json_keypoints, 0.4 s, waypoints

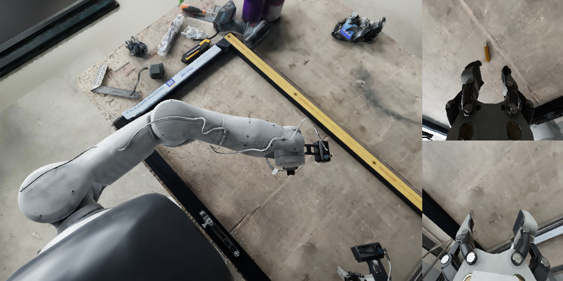R 420 -408 140, 21 32 -92, 83 -56 0, 90. L 540 -73 87, 25 -21 -95, -67 -74 -1, 42. Camera 207 -10 945, 21 22 -95, 73 -68 0
{"right": {"points": [394.6, -446.0, 251.3, 374.7, -377.0, 140.4, 465.9, -439.2, 140.2]}, "left": {"points": [510.2, -48.1, 200.6, 519.5, -96.1, 86.8, 560.8, -50.2, 87.5]}}

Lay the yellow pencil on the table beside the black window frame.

{"right": {"points": [394.7, -445.9, 251.4, 374.8, -376.9, 140.5, 466.1, -439.0, 140.4]}, "left": {"points": [539.3, -49.7, 158.3, 551.7, -99.3, 45.4, 590.4, -51.0, 45.4]}}
